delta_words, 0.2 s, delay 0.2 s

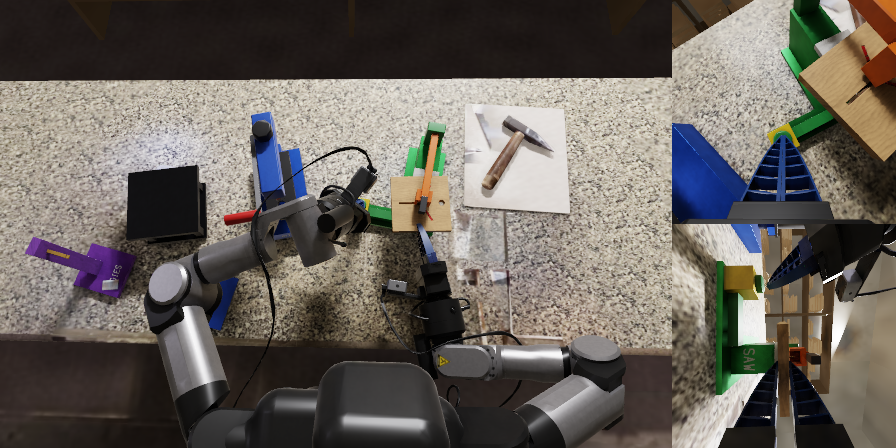R 152 976 271, -20 0 98, 0 -100 0, 14. L 12 993 342, 35 82 45, 79 0 -61, 0. Camera 1083, -4 96 28, 100 4 0

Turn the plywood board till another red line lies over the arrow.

R left 2 cw 1 close 14 L right 0
